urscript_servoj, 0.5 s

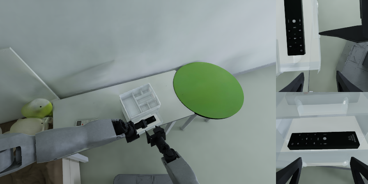R joints 19 -8 22 83 -2 3 2, 423 -30 119, 82 39 -42, 42 -91 -4, 72. L joints 40 47 -92 -100 42 39 2, 389 74 165, 15 -35 -92, -93 -38 -1, 49. Torso joints -225. Base. Camera 159 61 998, 53 -1 -85, 0 -100 1
servoj([0.3327, -0.1481, 0.3802, 1.4555, -0.0329, 0.0456, 0.0408]) # right
rq_move(52) # right
servoj([0.6954, 0.8142, -1.6060, -1.7421, 0.7386, 0.6755, 0.0305]) # left
rq_move(115) # left
set_torso([-0.225])
set_base([0.000, 0.000, 0.0000])

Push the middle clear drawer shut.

servoj([0.2544, -0.1106, 0.3894, 1.3835, -0.0284, 0.0282, 0.0398]) # right
servoj([0.6765, 0.9171, -1.6088, -1.7709, 0.6292, 0.6117, 0.1311]) # left
set_base([0.000, 0.000, -0.0004])
